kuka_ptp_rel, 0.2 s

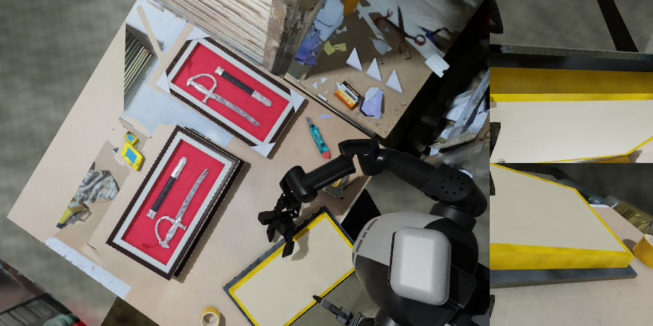R joints -39 -12 65 -80 -66 50 22, 267 218 65, -27 84 -47, 65 -20 -73, 92. L joints 83 10 3 -111 93 -10 -33, 15 320 20, 84 6 -54, 54 -23 81, 84. Camera 555 17 1343, 1 -5 -100, -87 -49 2

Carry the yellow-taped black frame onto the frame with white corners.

L: PTP_REL {A1 -0.06, A2 4.35, A3 -3.66, A4 -0.11, A5 2.91, A6 -5.05, A7 -0.04}
L: GRIP(43.5)
